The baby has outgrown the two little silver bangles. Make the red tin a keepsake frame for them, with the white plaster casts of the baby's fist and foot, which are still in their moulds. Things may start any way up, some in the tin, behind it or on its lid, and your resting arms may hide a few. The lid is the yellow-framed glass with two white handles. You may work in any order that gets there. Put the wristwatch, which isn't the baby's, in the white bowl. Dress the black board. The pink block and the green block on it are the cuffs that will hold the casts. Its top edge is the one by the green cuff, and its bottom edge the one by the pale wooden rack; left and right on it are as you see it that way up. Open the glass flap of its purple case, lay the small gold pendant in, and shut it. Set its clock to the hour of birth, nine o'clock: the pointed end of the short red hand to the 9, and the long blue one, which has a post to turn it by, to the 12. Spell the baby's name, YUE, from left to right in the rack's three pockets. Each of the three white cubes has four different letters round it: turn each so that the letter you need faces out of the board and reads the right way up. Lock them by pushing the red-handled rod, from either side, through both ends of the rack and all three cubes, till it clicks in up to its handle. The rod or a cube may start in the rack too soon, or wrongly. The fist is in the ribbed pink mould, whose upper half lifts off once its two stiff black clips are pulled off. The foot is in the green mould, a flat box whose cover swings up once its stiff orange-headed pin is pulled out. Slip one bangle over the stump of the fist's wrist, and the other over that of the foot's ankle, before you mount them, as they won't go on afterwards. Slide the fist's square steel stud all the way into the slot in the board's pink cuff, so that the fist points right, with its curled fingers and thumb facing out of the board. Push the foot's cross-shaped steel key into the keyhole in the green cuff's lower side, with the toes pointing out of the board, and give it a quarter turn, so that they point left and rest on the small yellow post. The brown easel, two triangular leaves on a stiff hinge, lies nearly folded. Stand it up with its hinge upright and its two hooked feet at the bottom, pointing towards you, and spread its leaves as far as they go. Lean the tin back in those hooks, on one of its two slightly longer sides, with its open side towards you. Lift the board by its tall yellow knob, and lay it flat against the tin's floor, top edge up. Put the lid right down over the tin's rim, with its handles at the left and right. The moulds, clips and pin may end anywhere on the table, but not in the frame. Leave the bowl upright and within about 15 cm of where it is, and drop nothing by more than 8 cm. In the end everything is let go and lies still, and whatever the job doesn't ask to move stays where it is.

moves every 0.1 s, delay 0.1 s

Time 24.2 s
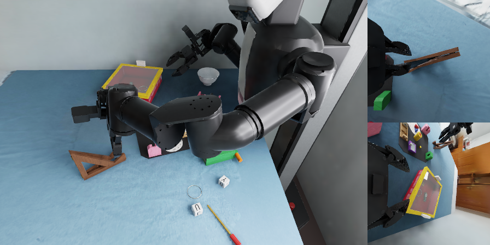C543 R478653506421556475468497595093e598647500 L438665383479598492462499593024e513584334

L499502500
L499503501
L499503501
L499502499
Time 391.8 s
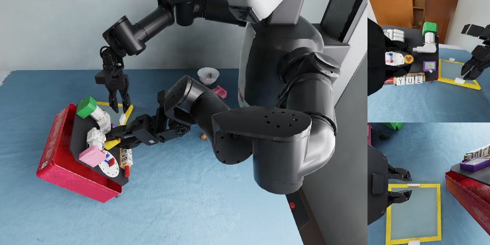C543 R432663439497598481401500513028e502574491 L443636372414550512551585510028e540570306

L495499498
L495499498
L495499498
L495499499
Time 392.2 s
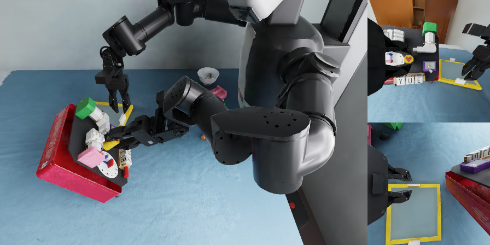C543 R432663439497598481401500513028e502574491 L442637372414550512551585510028e539570306

L495499498
L496499498
L497498498
L497498499
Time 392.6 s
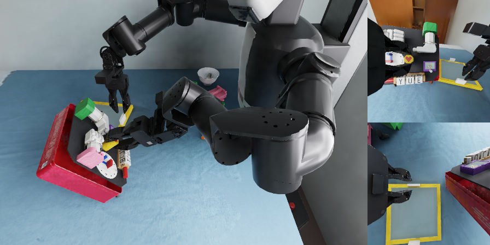C543 R432663439497598481401500513028e502574491 L441637372414550512551585510028e539570306

L497497499
L497497499
L497497499
L497497499
L497497499
L497497499
L497497499
L498497499
L499498499
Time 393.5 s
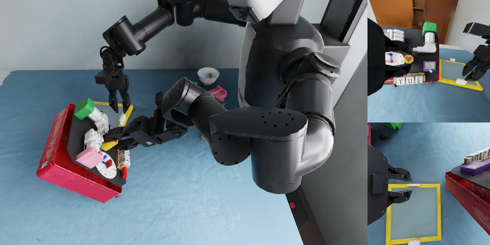C543 R432663439497598481401500513028e502574491 L441637372414549511550586510028e539571306

L499499499
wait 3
L496501499
L494503499
L496503499
L497504500
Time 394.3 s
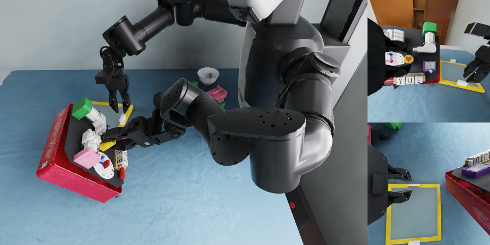C543 R432663439497598481401500513028e502574491 L439637371413548511549586510028e539571306

L496505500
L496504500
L499504502
L500504504
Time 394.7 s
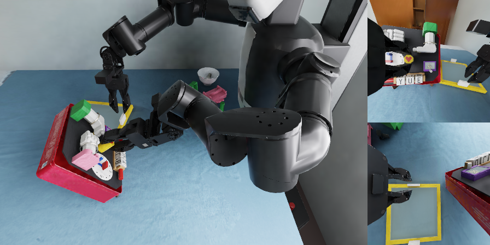C543 R432663439497598481401500513028e502574491 L438638371413549511550586510028e538571307

L501504504
L501504503
L501502502
L499502501
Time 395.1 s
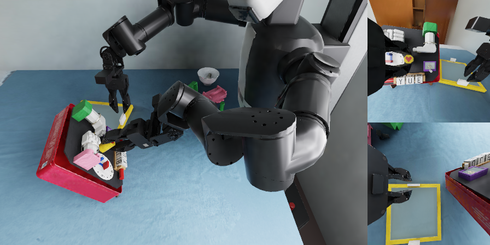C543 R432663439497598481401500513028e502574491 L438640372413549511550586510028e537572308

L497501500501501499490
L497501500
L498501498501501499490
L498501498
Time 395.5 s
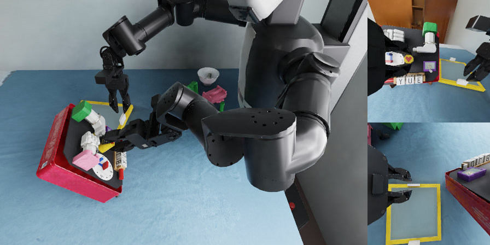C543 R432663439497598481401500513028e502574491 L437641373414550513551585510028e537572307

L497500498501501499490
L498500499
L498500498501500499490
L498501499501501499490
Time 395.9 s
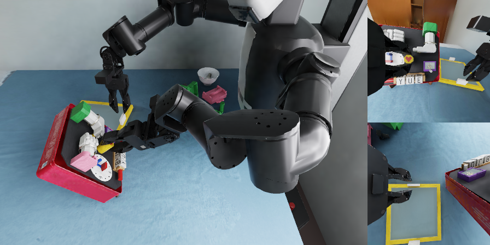C543 R432663439497598481401500513028e502574491 L437641372415551515552585510028e538571307

L497500499
L498501498501501499490
L498500499
L498500498501501498490
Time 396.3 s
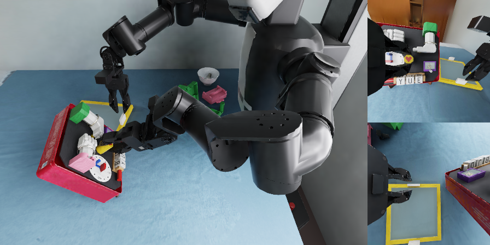C543 R432663439497598481401500513028e502574491 L436642372416552517554584511028e539571306

L497500499
L497500499
hold
hold
